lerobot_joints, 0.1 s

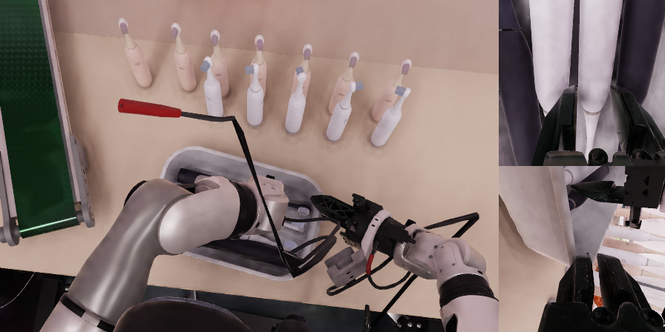R joints -43 -59 61 29 -56 -46 -33, 288 -101 76, 35 86 -36, 13 34 93, 6. L joints -109 -1 -131 26 92 -44 21, 267 -4 24, 9 11 -99, 99 -8 8, 23. Camera 71 -41 972, 27 5 -96, 18 -98 0
{"right_j1.pos": -42.7, "right_j2.pos": -59.4, "right_j3.pos": 60.9, "right_j4.pos": 28.8, "right_j5.pos": -55.6, "right_j6.pos": -45.9, "right_j7.pos": -33.4, "right_grip.pos": 7, "left_j1.pos": -108.5, "left_j2.pos": -0.9, "left_j3.pos": -130.6, "left_j4.pos": 25.8, "left_j5.pos": 91.5, "left_j6.pos": -44.4, "left_j7.pos": 21.4, "left_grip.pos": 28}

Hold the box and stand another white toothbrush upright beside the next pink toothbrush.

{"right_j1.pos": -41.9, "right_j2.pos": -59.6, "right_j3.pos": 61.3, "right_j4.pos": 28.8, "right_j5.pos": -55.5, "right_j6.pos": -45.5, "right_j7.pos": -32.7, "right_grip.pos": 10, "left_j1.pos": -108.6, "left_j2.pos": -0.2, "left_j3.pos": -130.7, "left_j4.pos": 24.9, "left_j5.pos": 90.8, "left_j6.pos": -45.3, "left_j7.pos": 21.6, "left_grip.pos": 0}
